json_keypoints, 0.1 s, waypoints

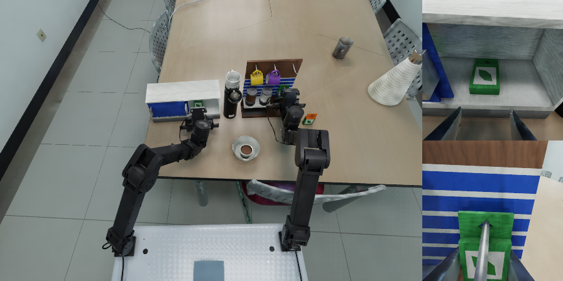R 619 -367 116, 100 -1 -1, -1 -100 0, 44. L 534 24 73, 95 2 -31, 2 -100 0, 50. Camera -88 -31 921, 50 0 -87, -3 -100 -2
{"right": {"points": [499.4, -365.4, 117.5, 619.8, -334.9, 116.5, 619.1, -398.6, 116.4]}, "left": {"points": [420.0, 21.3, 110.3, 535.1, -10.9, 73.4, 533.3, 59.2, 73.5]}}

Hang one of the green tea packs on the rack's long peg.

{"right": {"points": [499.7, -365.2, 118.1, 620.0, -328.2, 116.0, 619.3, -404.4, 115.7]}, "left": {"points": [427.9, 21.7, 106.1, 543.0, -10.6, 69.6, 541.4, 59.2, 69.5]}}
